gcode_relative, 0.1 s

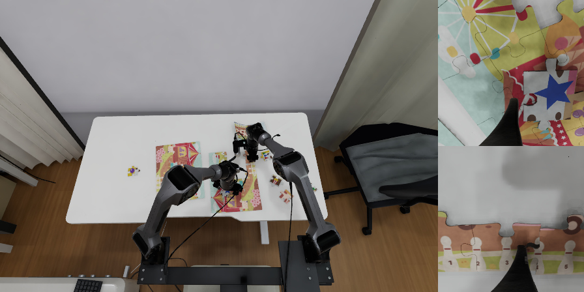R 450 -104 14, -1 -1 -100, 100 5 -1, 62. L 261 18 30, 1 -1 -100, -39 -92 0, 67. Camera -142 33 1144, 50 2 -87, -1 -100 -2

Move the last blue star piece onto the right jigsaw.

T1 G91 G1 X0.0 Y0.0 Z0.0 A0.0 B0.0 C0.0 S59.1
T2 G91 G1 X0.0 Y0.0 Z0.0 A0.0 B0.0 C0.0 S67.2
